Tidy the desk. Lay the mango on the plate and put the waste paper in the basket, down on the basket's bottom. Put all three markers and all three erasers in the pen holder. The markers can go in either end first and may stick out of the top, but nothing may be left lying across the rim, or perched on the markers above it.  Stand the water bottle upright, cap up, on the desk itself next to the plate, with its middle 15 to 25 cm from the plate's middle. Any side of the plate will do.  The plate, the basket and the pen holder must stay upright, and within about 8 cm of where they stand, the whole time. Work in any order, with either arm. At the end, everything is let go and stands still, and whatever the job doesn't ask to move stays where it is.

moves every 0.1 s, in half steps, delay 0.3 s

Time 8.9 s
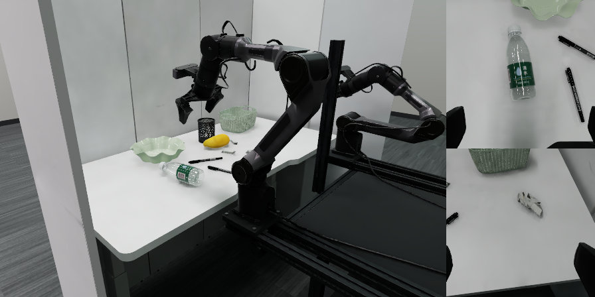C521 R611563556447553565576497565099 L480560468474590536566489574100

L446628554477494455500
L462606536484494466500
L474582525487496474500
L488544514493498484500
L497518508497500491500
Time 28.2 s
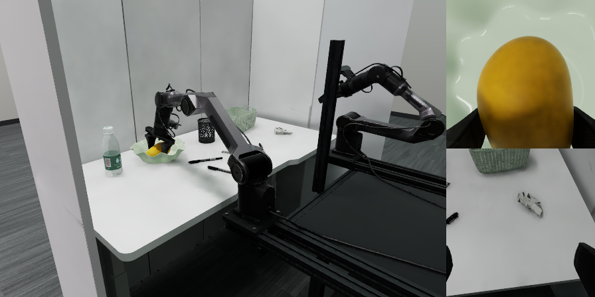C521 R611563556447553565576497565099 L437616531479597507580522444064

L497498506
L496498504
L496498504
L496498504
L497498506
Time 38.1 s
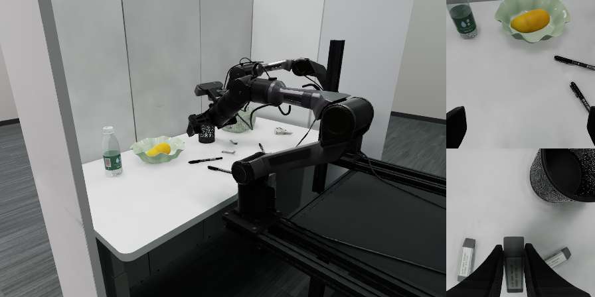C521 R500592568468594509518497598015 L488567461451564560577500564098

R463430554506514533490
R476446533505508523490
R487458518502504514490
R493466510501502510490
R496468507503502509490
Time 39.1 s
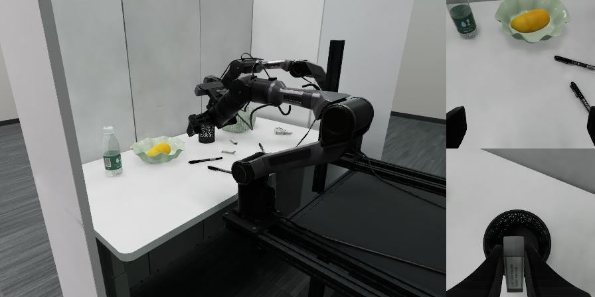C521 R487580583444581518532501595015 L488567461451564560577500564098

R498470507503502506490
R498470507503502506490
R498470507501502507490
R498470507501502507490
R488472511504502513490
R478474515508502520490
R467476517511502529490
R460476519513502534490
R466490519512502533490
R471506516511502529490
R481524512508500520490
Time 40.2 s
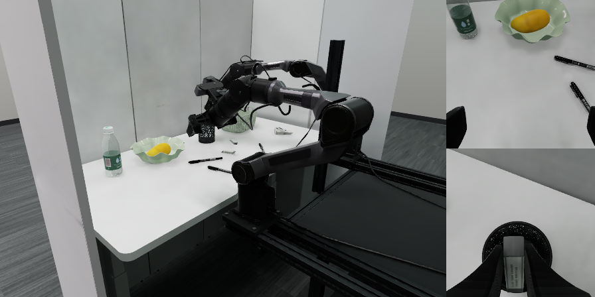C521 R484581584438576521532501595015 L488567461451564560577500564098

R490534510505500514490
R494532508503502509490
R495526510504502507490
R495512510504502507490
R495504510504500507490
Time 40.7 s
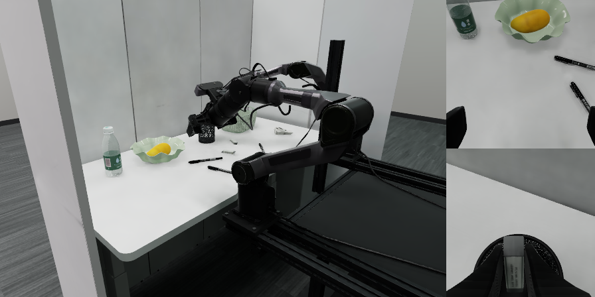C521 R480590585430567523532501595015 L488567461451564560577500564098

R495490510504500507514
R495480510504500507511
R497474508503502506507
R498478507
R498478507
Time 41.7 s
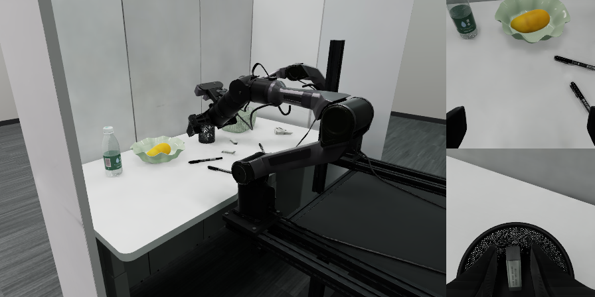C521 R480597586429566524533501594025 L488567461451564560577500564098

R500478508
R500478508
R498478507
R498478507
R498480504
R498480504
R498480504
R498480504
R497480503
R497480503
R498480504
R498480504
R498480504
R504466502
R510454499
R520430495
R529412492
R538428464493498490500
R544450436485496476500
R547506404477494455507
R544548381472494444507
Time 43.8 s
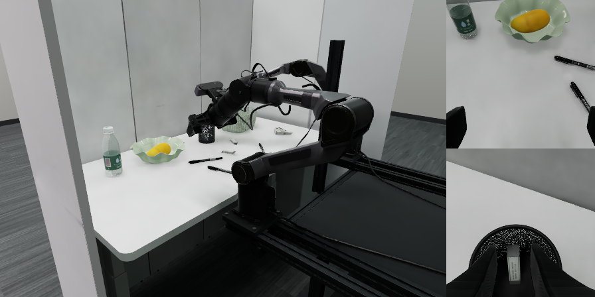C521 R483589585429566524533501594025 L488567461451564560577500564098

R550568373472494438511
R560582377475496433508
R568574392481498433500
R571558403486500436500
R562532425492500450500
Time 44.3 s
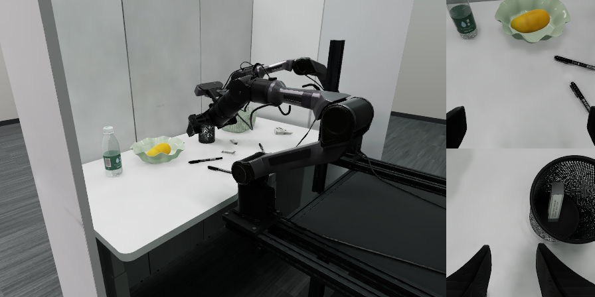C521 R492594565454589510531505595037 L488567461451564560577500564098

R552514445495502463500
R531500471499502479500
R513494488502500490500
R504492496
R501492499
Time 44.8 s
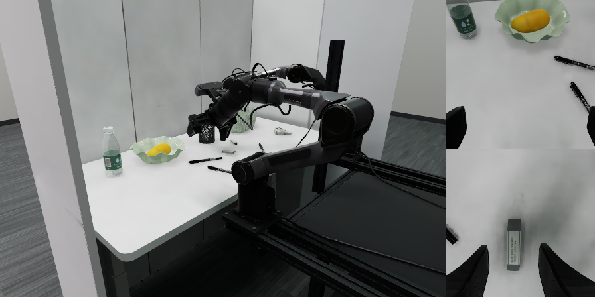C521 R505605548490600501532502595038 L488567461451564560577500564098

R500492497
R500492497
R500492497
R500492497
R499492496
R500492497
R500492497
R499494499
R500494497
R497512500500502497500
R493534501499504496500
R491554503499504493500
R493568504499504493500
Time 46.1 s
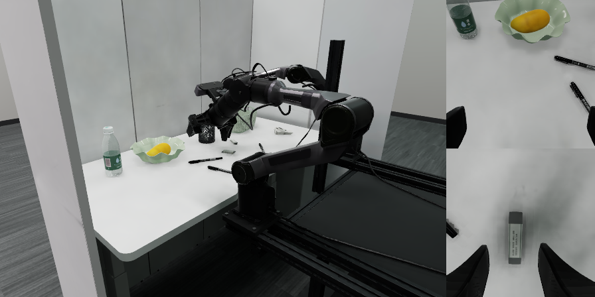C521 R506605548493600502532501595038 L488567461451564560577500564098

R496562504500504494500
R493554504
R493540504
R494532505
R498518504500502500461
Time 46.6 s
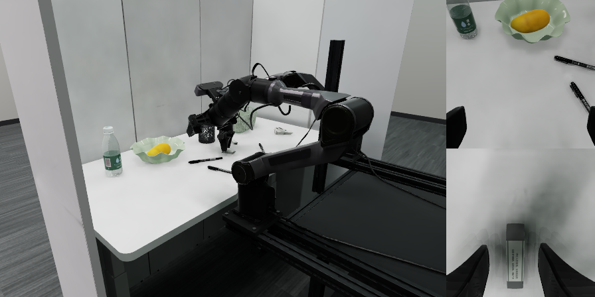C521 R506617547499600501533500594038 L488567461451564560577500564098

R500512506500500500461
R503506506500502500476
R503506506500502500485
R504506504500500500486
R504508504501500499486
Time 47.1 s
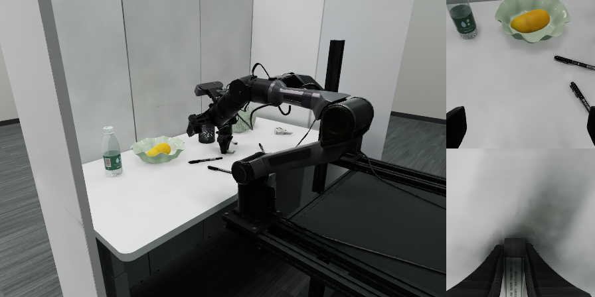C521 R505620547497600501533500594015 L488567461451564560577500564098

R503506503
R504506504
R504506504
R504508507
R504508507
R504506507
R503506506
R505506506
R504506507
R504508507
R503506506
R504490504
R504474504
R503444509500502503490
R498414510501502507490
R479380531504500524490
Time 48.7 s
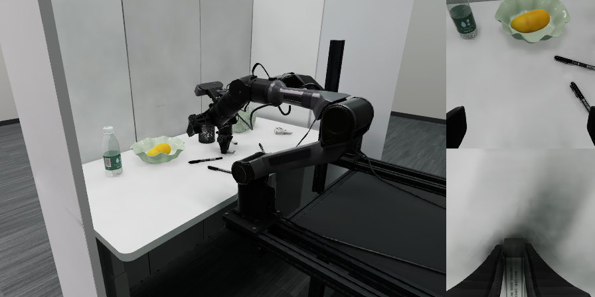C521 R505620547497600501533500594015 L488567461451564560577500564098

R460362548506500541490
R444362580511500553490
R433370601512500560490
R435386614518498560490
R437392623521498560490
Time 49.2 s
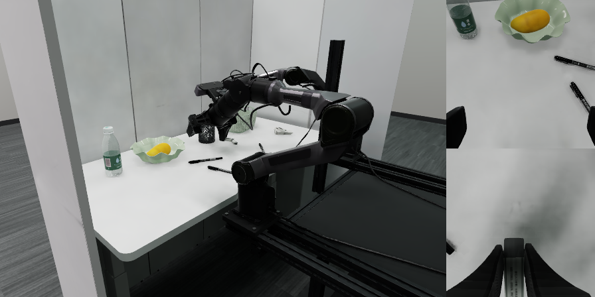C521 R501604551486599503533502594015 L488567461451564560577500564098

R449402612522500556490
R460414598523500547490
R477430574519502537490
R484442553515500530490
R491456528511500520490
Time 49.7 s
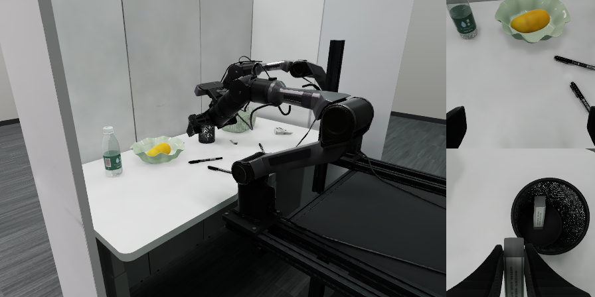C521 R489585575450585515533503594015 L488567461451564560577500564098

R494466514507500513490
R497472506503500509490
R500476503501500507490
R500476503503500506490
R500476503503500506490
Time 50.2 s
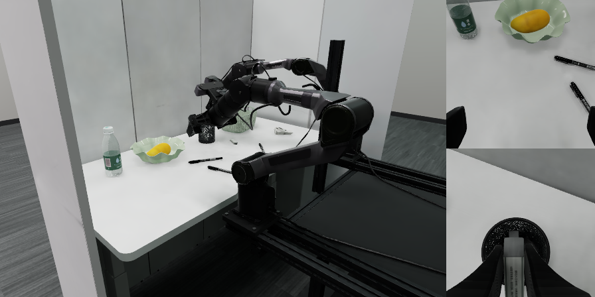C521 R486580584439576521533501594015 L488567461451564560577500564098

R500474503503500506490
R500474503501500507490
R500476503501500507490
R500476503
R497476503
R497476503
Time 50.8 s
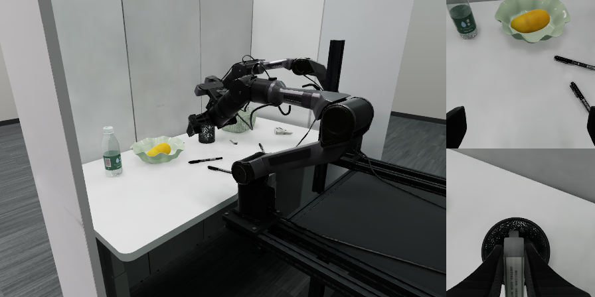C521 R486580584439576521533501594015 L488567461451564560577500564098

R498474504
R486478508504500513490
R473482512507500519490
R461498514509500524490
R457520516509500527490
R470546512507500519490
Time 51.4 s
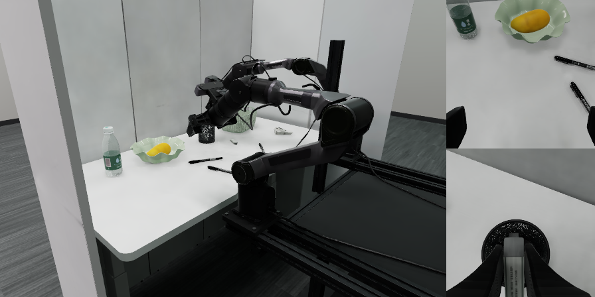C521 R485580584437575521533501594015 L488567461451564560577500564098

R483560508504500510490
R493556504503500506490
R496546504
R496532504
R497524506
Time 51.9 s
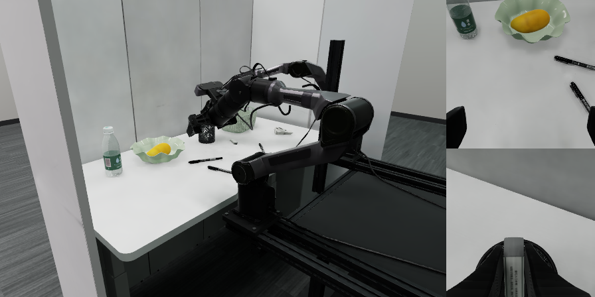C521 R480588586429566524533501594015 L488567461451564560577500564098

R497510506501500504514
R497500506501500504511
R497494506501500504507
R498494504
R498494504
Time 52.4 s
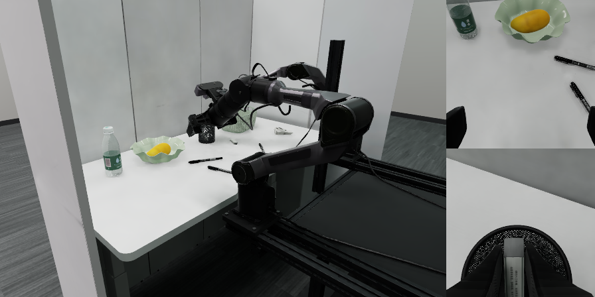C521 R480595585429566524532500595021 L488567461451564560577500564098

R500494506
R500494506
R498494504
R500494503
R500494506
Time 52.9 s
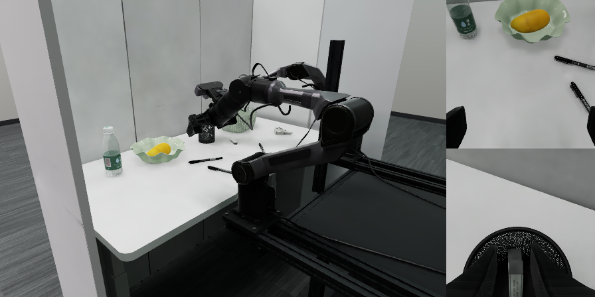C521 R479595585428565524532500595025 L488567461451564560577500564098

R500496506
R498494504
R498494504
R498494504
R500494506
R500494506
R500494506
R498494504
R498494504
R507480502
R514464500
R524438496
R533408494
R553404492485512492500
R571414491468524481500
R584474495449544466508
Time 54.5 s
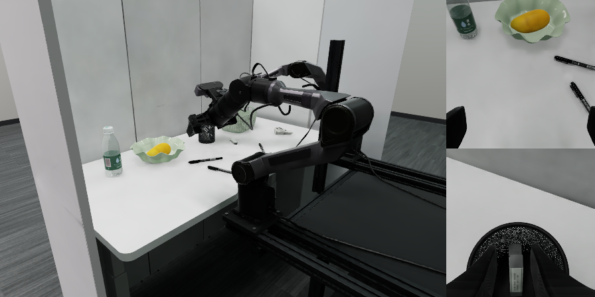C521 R482592584428566524532500595025 L488567461451564560577500564098

R585526502440558457508
R589568507441570452510
R589592507444574446507
R590596503452572446500
R589588501459570448500
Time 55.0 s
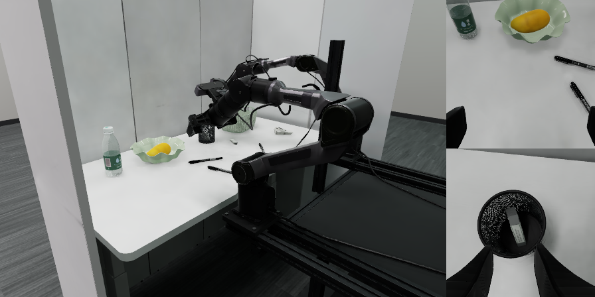C521 R495584583448583519555516582033 L488567461451564560577500564098

R574562499473556460500
R558540500482544470500
R535516502492526483500
R515502505497514491500
R505496506
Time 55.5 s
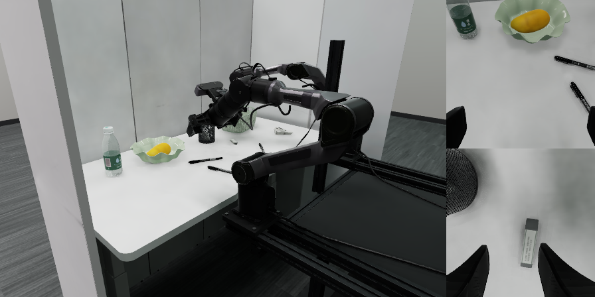C521 R512602582488599507590508542038 L488567461451564560577500564098

R504494504
R504496504
R504496504
R504496504
R504496504
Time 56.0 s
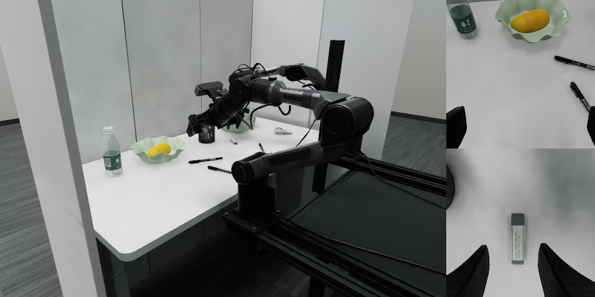C521 R514604582493600506594505535038 L488567461451564560577500564098

R504496504
R503496503
R503496503
R503496503
R503498503
R503498503
R503496503
R500518503502500496500
R499538501502500493500
R497560500503500492500
R496572498502500493500
R493566498
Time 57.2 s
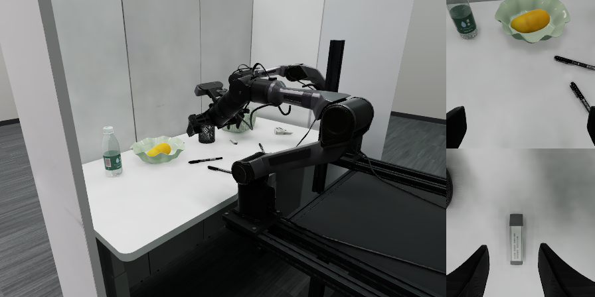C521 R515605583494600506594503534038 L488567461451564560577500564098

R494562497
R497550497
R499540499
R499522499503500500461
R499510499503500500461
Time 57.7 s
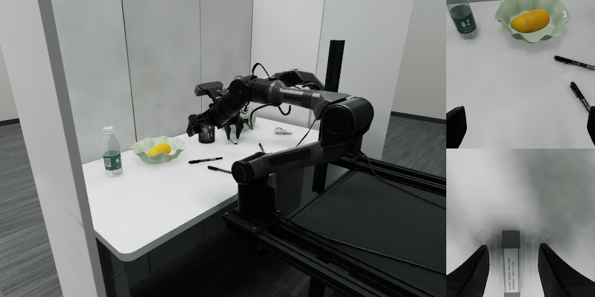C521 R515618583499600506594499534038 L488567461451563560577500564098

R503508497500500497476
R506506497500498497486
R506506497500498497486
R506506497500500497486
R506506497
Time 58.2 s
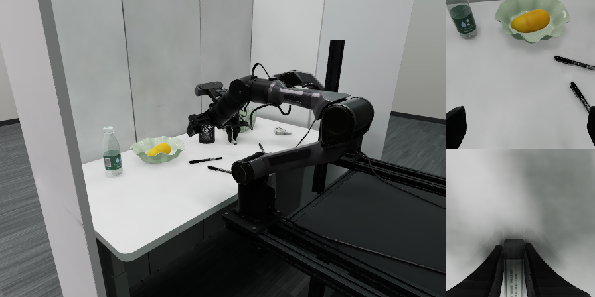C521 R514620583497600508594500534015 L488567461451563560577500564098

R506506497
R504506496
R504506496
R503506497
R503506497
R503506497
R503506497
R503506497
R503506497
R503506497
R504490496
R504472496
R502440496500498503490
R496408498503496509490
R475368499511482523490
R458342499515470533490
R432348498523446542490
R414362496530428546490
R401386497540416548490
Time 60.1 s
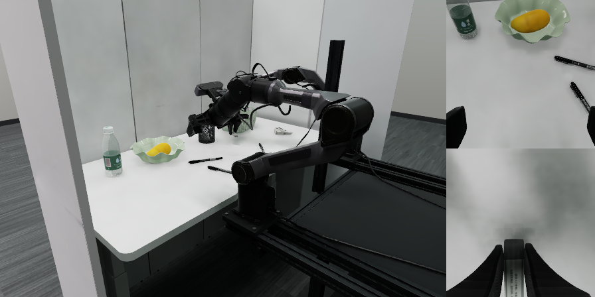C521 R513608584493599510593502538015 L488567461451563560577500564098

R395402497547414547490
R407416497548424542490
R421426495546436537490
R444438493537452531490
R459446492532466525490
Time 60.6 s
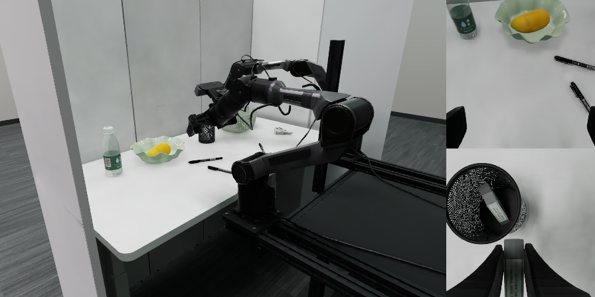C521 R497587584459589518560512579015 L488567461451563560577500564098

R473456492519480518490
R485466492510490513490
R492470494504494507490
R495472494501496507490
R495472494501498507490
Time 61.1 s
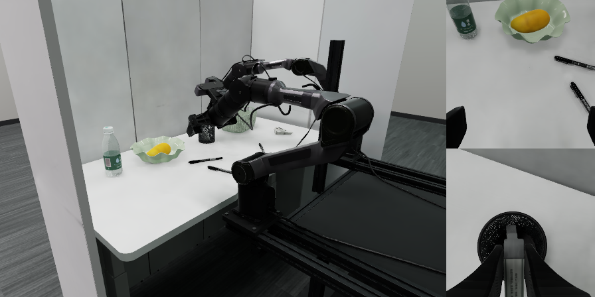C521 R487581584441578521535501594015 L488567461451563560577500564098

R496472496501498507490
R494472497501498507490
R496474496501498507490
R496474496501500507490
R494472497501500507490
R494472497501500507490
R496472496501498507490
R496472496501498507490
R486476500504500513490
R476478504507500519490
R463478507509500530490
R456480511512498536490
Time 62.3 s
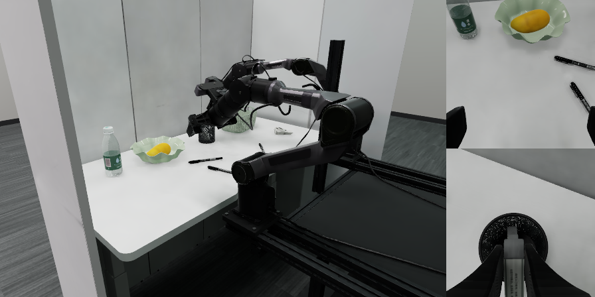C521 R487581584440578521533500594015 L488567461451563560577500564098

R459498512512498533490
R464514509511500529490
R477536505507500519490
R487548501503500511490
R493546501501500507490
